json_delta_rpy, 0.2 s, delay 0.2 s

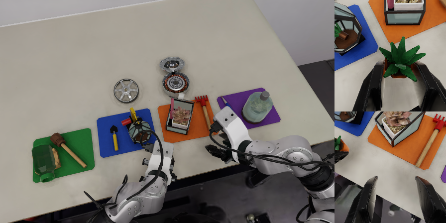R 279 -117 104, 58 36 -73, 47 -88 -7, 52. L 283 23 56, 69 -30 -66, -42 -91 -3, 30. Camera 68 60 712, 47 -10 -88, -20 -98 0

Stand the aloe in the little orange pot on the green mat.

{"right": {"grip": 0.63}, "left": {"position": {"x": 5.1, "y": 29.0, "z": 6.4}, "rotation": {"roll": 0.7, "pitch": 0.8, "yaw": 3.0}, "grip": 0.00}}
